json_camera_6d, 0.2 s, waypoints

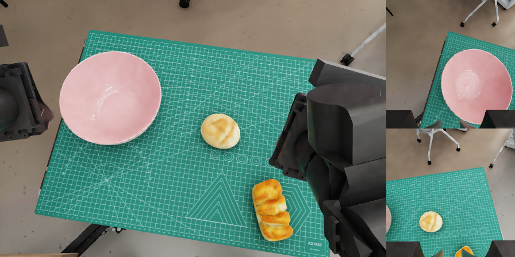R 142 26 484, 7 -39 92, 96 26 4, 28. L -246 -17 528, 4 -33 94, 99 -12 -9, 28. Camera 690, 0 -32 -95
{"right": {"position": [0.142, 0.026, 0.484], "rotation": [0.256, -0.882, -0.395, 0.964, 0.261, 0.041], "gripper": 0.028}, "left": {"position": [-0.246, -0.017, 0.528], "rotation": [-0.143, -0.936, -0.320, 0.989, -0.120, -0.088], "gripper": 0.028}}

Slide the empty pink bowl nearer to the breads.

{"right": {"position": [0.107, 0.031, 0.508], "rotation": [0.396, -0.867, -0.303, 0.912, 0.410, 0.020], "gripper": 0.027}, "left": {"position": [-0.248, -0.011, 0.554], "rotation": [-0.284, -0.934, -0.215, 0.958, -0.268, -0.103], "gripper": 0.028}}
